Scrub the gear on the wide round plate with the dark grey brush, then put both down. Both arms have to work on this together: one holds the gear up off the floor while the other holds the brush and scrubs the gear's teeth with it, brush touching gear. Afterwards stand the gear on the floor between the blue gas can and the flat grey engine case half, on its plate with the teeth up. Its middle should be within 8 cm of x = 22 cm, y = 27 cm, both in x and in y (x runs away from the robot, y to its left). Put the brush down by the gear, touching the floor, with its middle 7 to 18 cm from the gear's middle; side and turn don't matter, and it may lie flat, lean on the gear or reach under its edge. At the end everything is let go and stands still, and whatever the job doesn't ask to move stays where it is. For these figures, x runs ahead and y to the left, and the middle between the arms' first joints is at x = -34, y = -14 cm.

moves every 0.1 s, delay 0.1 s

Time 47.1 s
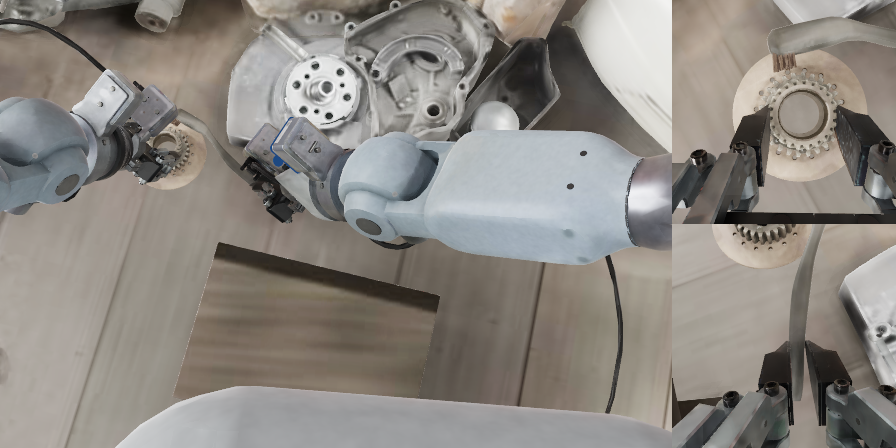C573 R475769345450582529553502585011e583655300 L448770357523590536573509432038e385636286

R491524519 L466523507497499497490
R492523519501501498491 L467522509498499498490
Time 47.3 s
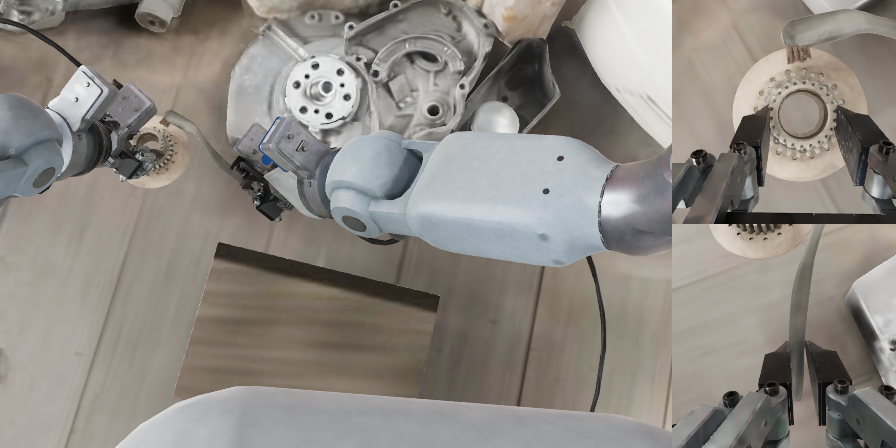C573 R471773347450582529553502585011e578659299 L442773359525590535573506432038e385637286

R497526517501500498491 L469524508497499499490
R500527516e483522488 L472524508497500499490
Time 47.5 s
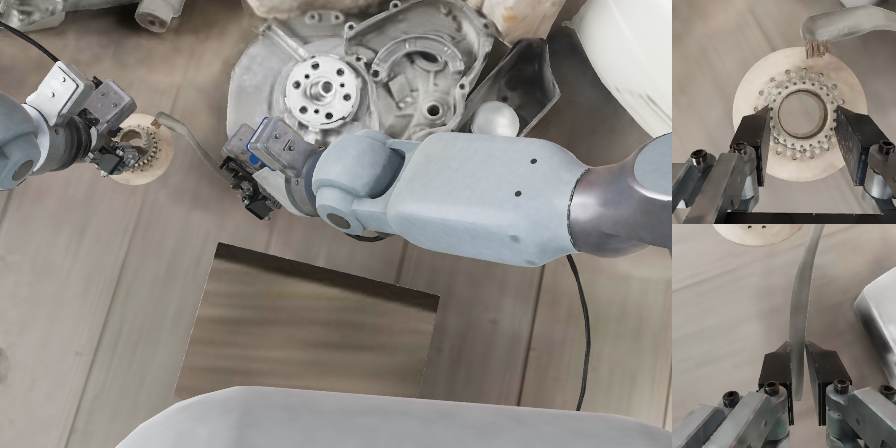C573 R468777348449582528552503586011e573662298 L436777361527590533573503432038e386639286

R504528513502501498491e487523486 L473522508498499499490e508518502
R504519511 L479516504e505514499
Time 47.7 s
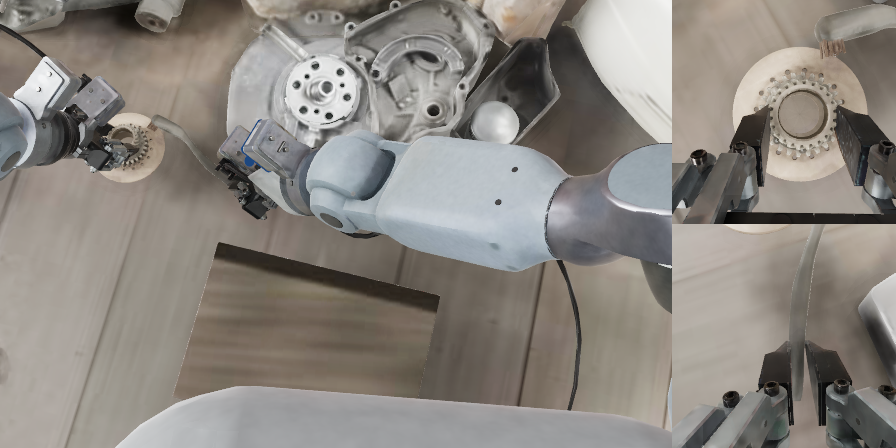C573 R467783349450582528550502586011e569665297 L432781363528591532573501432038e388641288

R504513512 L486514503
R506512513 L492513503
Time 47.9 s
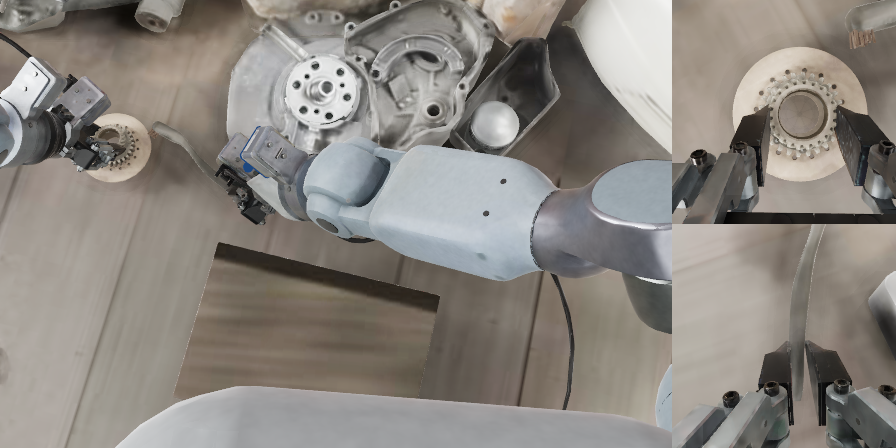C573 R466786349450582528551502586011e567668295 L428784364527591532574501433038e389644287

R506513511 L491513503
R507512509e496511491 L490511502
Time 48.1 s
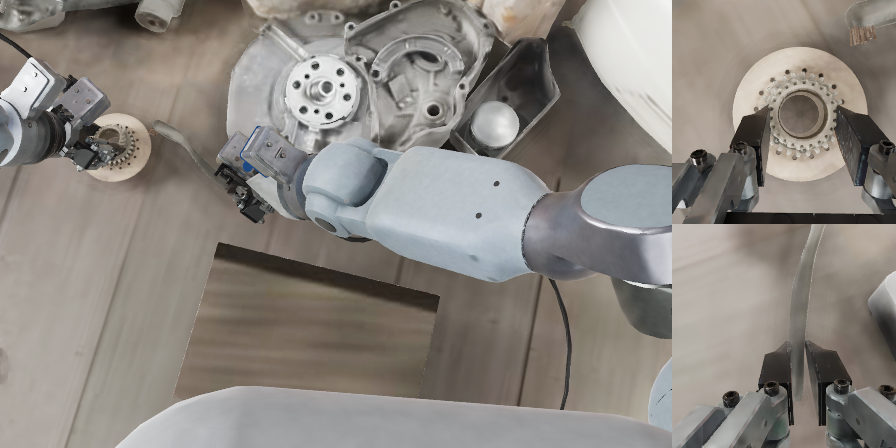C573 R466788350449582528551502586011e565670294 L427787365528591532574501432038e391646288

R507509509e498511491 L493509501
R507508509 L496508500
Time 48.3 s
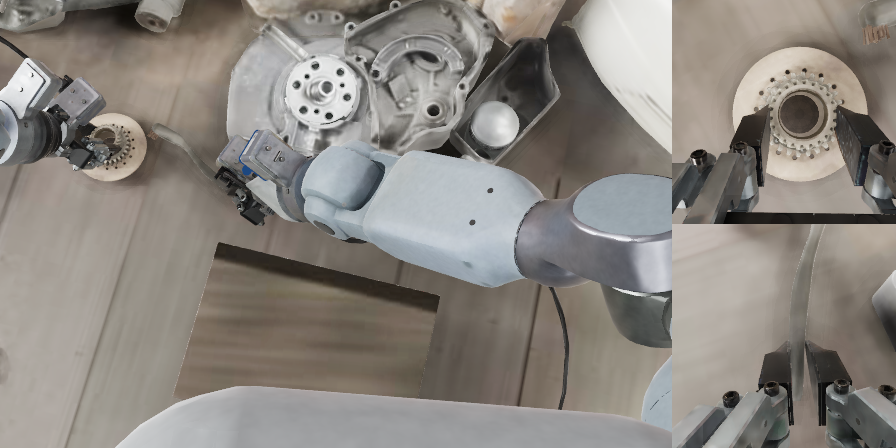C573 R465790350450582528550501587011e564671293 L425788366527591532574501432038e392647289

R508507511 L497508499
R507506510 L497508499
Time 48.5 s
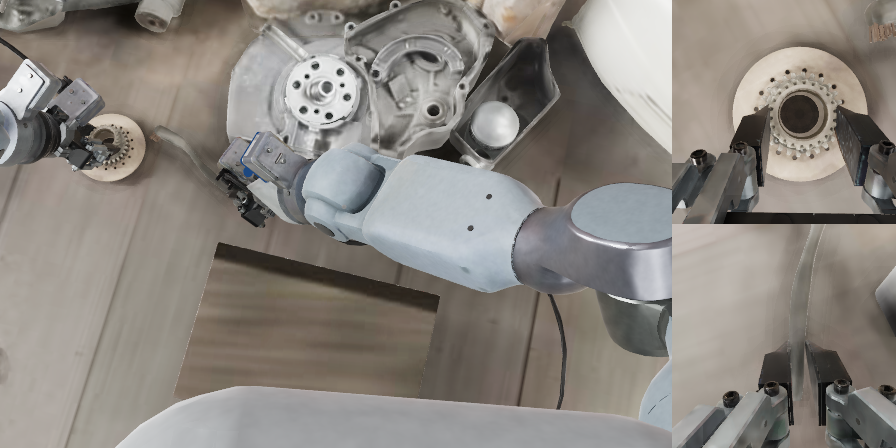C573 R466792350450582528551502586011e563673291 L425790367527591532574501432038e393649289

R507507510 L497509499
R507505509 L498506499
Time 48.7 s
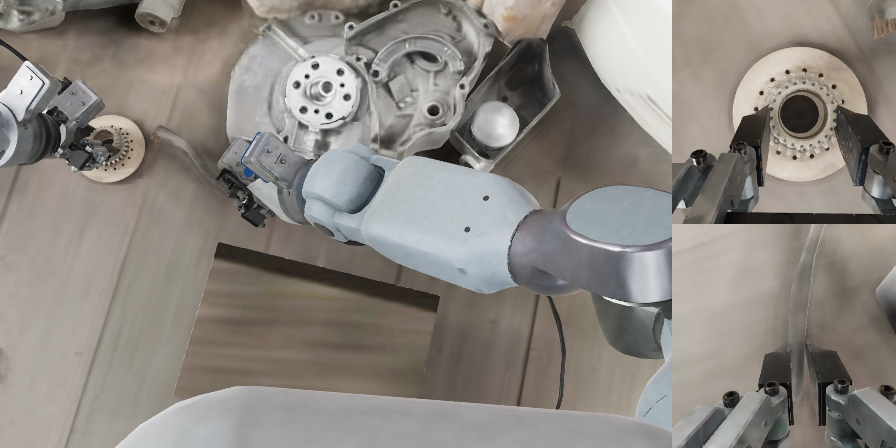C573 R465793350450582528551502586011e563673291 L424791367527591532574501432038e394649289

R507503509 L499503498
R507501509e502504497 L500501498
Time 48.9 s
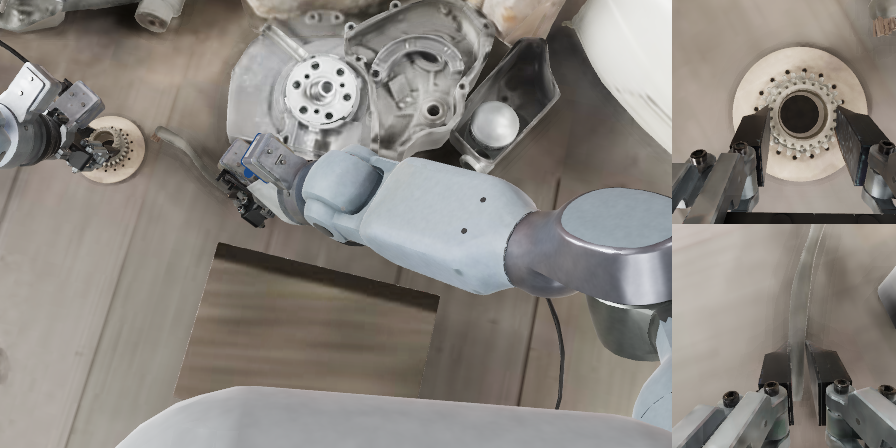C573 R465794350450582528551502586011e562674291 L424792367527591532574501432038e394650290

R507501508e502504497 L500501498
R507501508 L500501498
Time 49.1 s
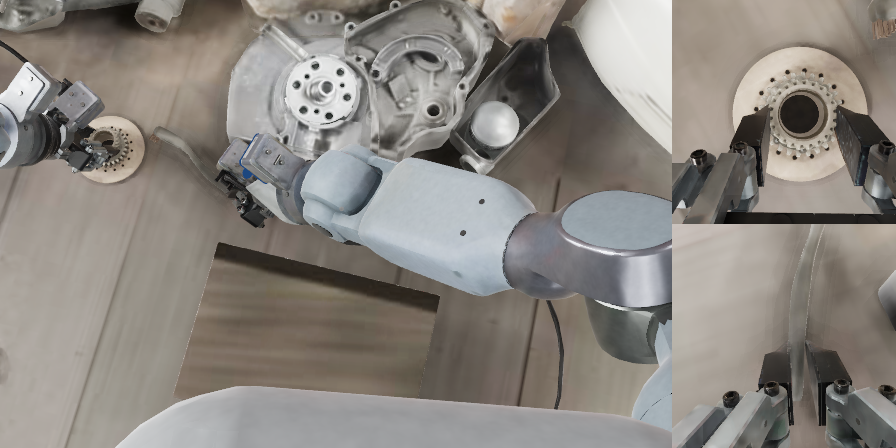C573 R465793350450582528550501586011e562674290 L424792367527591532574501432038e394650290

R509501509 L500501498
R507501509
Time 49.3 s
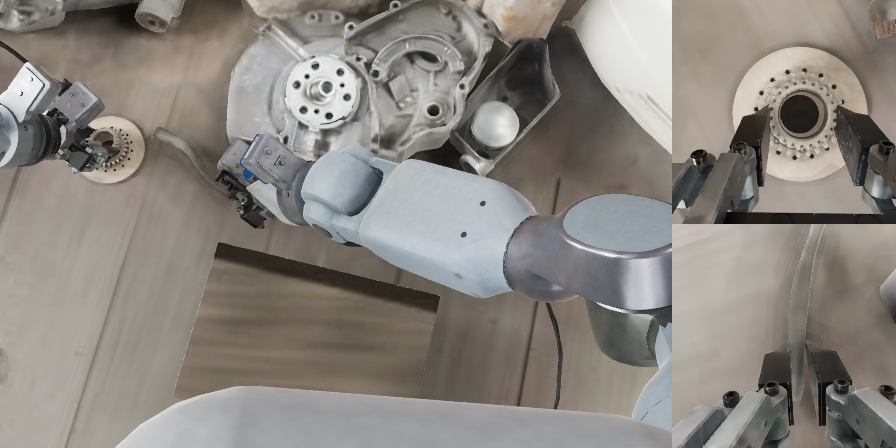C573 R465794350450582528551502586011e562675290 L424792367527591532574501433038e394650290

R505500506
R502499504
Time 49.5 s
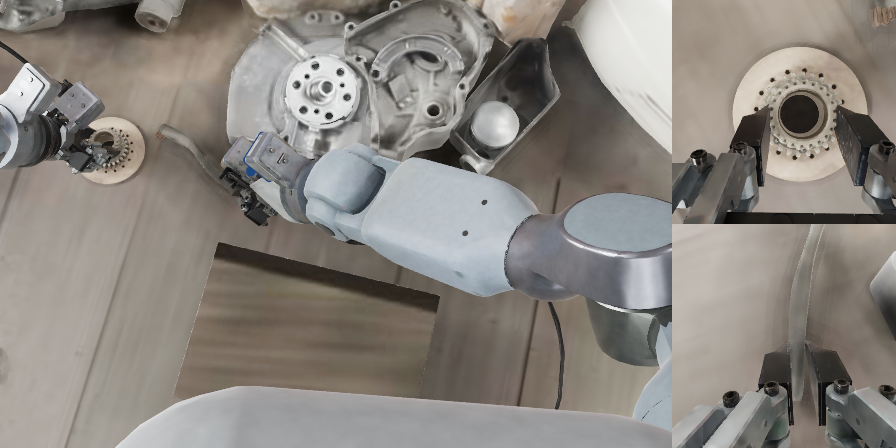C573 R467794351451582529552501586011e562675290 L424792366527591532574501433038e394650290

R500499502
hold
